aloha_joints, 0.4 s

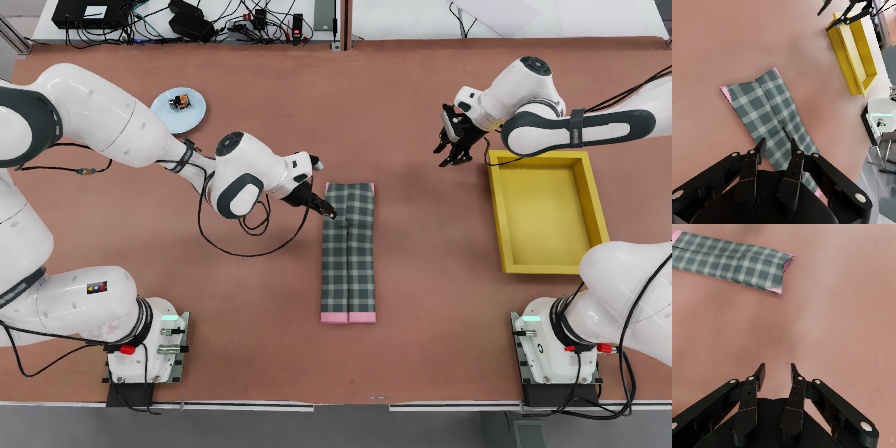R joints -54 54 70 -131 -49 142 -55, 471 -276 85, -9 36 -93, 97 25 0, 44. L joints 14 34 -60 -146 5 181 -10, 290 57 101, -9 -56 -82, -50 -69 52, 44. Camera -101 26 1038, 36 1 -93, 0 -100 -1
[0.236, 0.598, -1.048, -2.544, 0.080, 3.162, -0.174, 0.49, -0.935, 0.936, 1.230, -2.278, -0.853, 2.471, -0.966, 0.49]

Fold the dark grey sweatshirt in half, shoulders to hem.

[0.242, 0.706, -0.997, -2.379, 0.281, 2.999, 0.119, 0.49, -0.935, 0.936, 1.230, -2.278, -0.852, 2.471, -0.966, 0.49]
